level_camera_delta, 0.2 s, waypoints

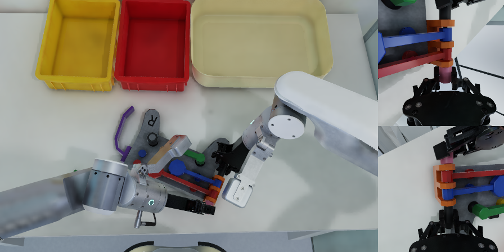R 108 802 218, -32 93 -15, -89 -25 38, 14. L 64 805 126, 74 68 -4, 65 -72 -26, 17. Camera 857, 3 93 37, 100 -3 0

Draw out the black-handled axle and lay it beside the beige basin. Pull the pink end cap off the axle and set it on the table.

R500500500500500500486 L490500476500500500483
